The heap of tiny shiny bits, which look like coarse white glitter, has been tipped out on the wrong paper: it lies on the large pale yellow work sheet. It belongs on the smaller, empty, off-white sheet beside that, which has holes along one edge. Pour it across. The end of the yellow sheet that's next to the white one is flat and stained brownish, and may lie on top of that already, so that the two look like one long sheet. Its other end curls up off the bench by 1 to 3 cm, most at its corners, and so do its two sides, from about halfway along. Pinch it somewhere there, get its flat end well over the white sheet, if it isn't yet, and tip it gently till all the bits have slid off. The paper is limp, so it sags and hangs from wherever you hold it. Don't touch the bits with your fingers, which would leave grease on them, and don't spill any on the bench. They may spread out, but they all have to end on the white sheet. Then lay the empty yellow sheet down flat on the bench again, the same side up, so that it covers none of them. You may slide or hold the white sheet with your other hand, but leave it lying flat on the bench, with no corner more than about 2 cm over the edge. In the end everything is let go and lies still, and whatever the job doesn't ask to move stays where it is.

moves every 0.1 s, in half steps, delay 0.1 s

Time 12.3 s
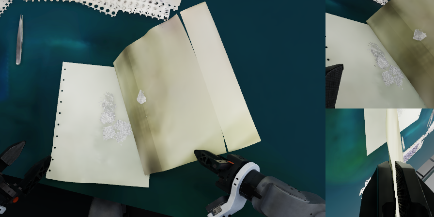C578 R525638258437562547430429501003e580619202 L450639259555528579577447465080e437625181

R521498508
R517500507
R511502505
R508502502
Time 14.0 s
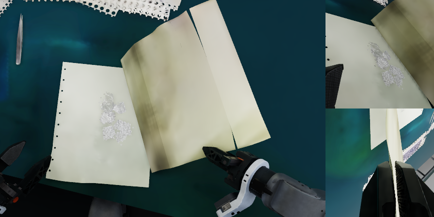C578 R528638259438563547430429502003e579620200 L450639259555528579577447465080e437625181

R529512485499508512497
R539514480499510518497
R556522472498514522497
R565524469497514524497
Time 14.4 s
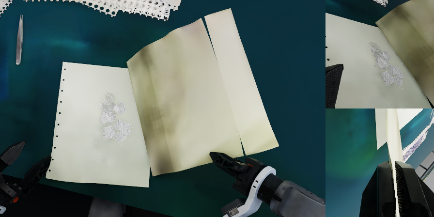C578 R534641256435557550438422508003e576623194 L450639259555528579577447465080e437625181

R568532465497516526497
R565536462497516526497
R558546465497516526497
R554550465495514524497
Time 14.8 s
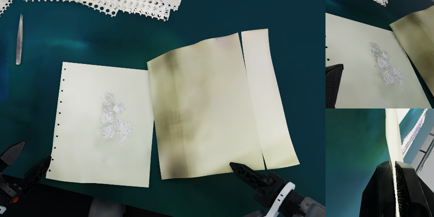C578 R545647251432546557454413516003e569627188 L450639259555528579577447465080e437625181

R544556471496512522497e485512496
R541562472493510517497
R535564481494508513497
R529562485495506511497
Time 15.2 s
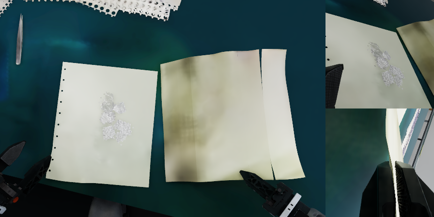C578 R552656248431537562467407518003e567630188 L450639259555528579577447465080e437625181

R520552489495502509497e523476498
R515542492496500505497e527472501
R507526496
R501518496501500504497
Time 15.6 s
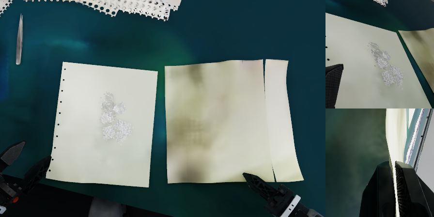C578 R555664247430536562470407520003e569628188 L450639259555528579577447465080e437625181

R501508496499498502540
R501504496499498502540e510488501
R501500496499500502540e509488498
R501496498499500502521
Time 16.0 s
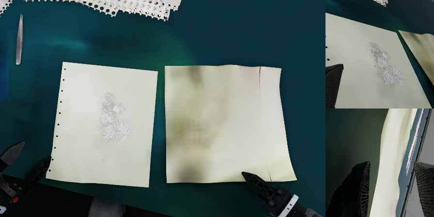C578 R555665246430535562471407520046e570627189 L450639259555528579577447465080e437625181

R499496498499500502508
hold
hold
hold
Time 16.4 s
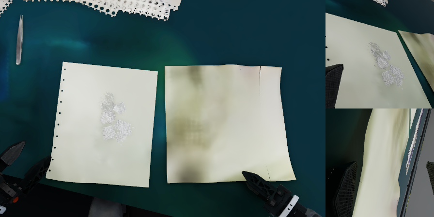C578 R555665246430535562471406520053e571627189 L450639259555528579577447465080e437625181

hold
hold
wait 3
R502500492
R505500483
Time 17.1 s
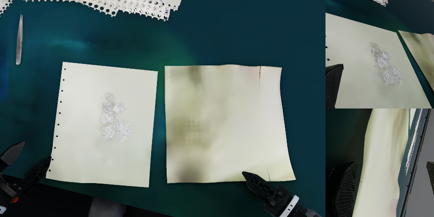C578 R555665246429535561471406521053e571625188 L450639259555528579577447465080e437625181

R510492465
R516488452e513452470
R515466456e516436467
R511446468
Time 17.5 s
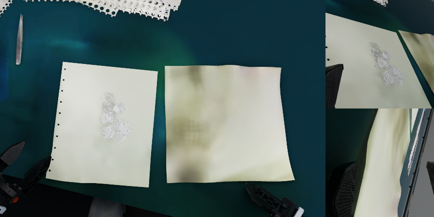C578 R558663237430538560470407523053e572620184 L450639259555528579577447465080e437625181

R502444486507502504500
R505454495506502502500
R504472501
R504486501e505484497
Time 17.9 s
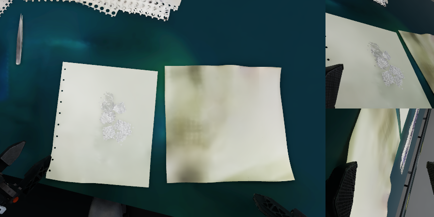C578 R558655235429535561472406521053e573613180 L450639259555528579577447465080e437625181

R504496501e504490499
hold
hold
hold
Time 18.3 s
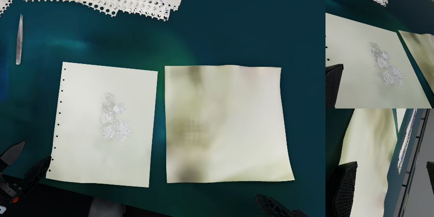C578 R558655235429535561471406520053e574611180 L450639259555528579577447465080e437625181

R502502499
hold
hold
hold
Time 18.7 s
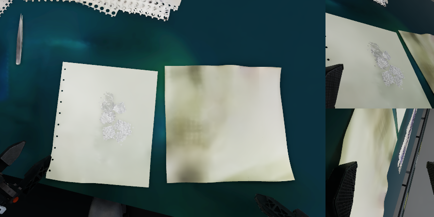C578 R558655235429535562471406520053e573611180 L450639259555528579577447465080e437625181

hold
hold
hold
hold
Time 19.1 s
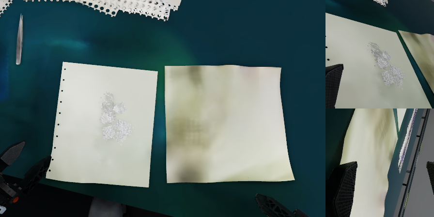C578 R558655235430535562471406521053e573611180 L450639259555528579577447465080e437625181

hold
hold
hold
hold
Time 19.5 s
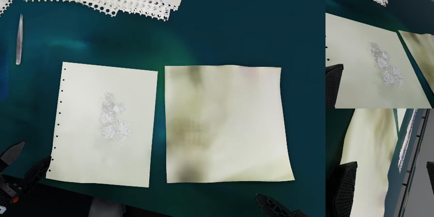C578 R558655235430535562472406521053e573611180 L450639259555528579577447465080e437625181

done
